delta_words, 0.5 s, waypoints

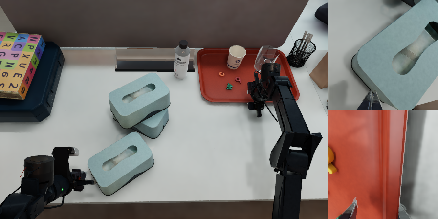R 367 831 591, -2 90 44, 1 44 -90, 38. L -226 734 240, 32 76 56, 94 -31 -13, 0. Camera 851, 2 84 54, 100 -2 0

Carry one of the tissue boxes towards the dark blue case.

R left 1 up 28 near 21 tipnear 2 open 2 L left 9 down 7 near 7 tipnear 2
